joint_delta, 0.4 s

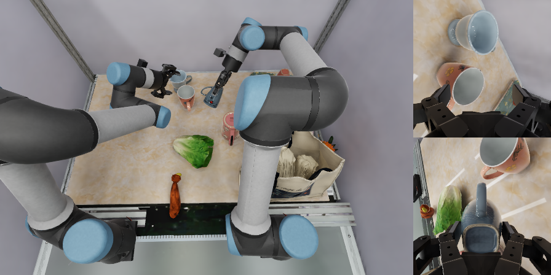R joints -183 -54 74 -75 -64 -74, 586 -96 159, -49 47 -74, 71 -29 -65, 55. L joints -204 -66 115 -180 -109 -77, 625 93 170, 45 -54 -71, 54 -48 70, 85. Camera -7 -45 909, 44 0 -90, -2 -100 -1

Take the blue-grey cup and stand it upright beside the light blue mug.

R486568405745646475460 L514538592161395471501
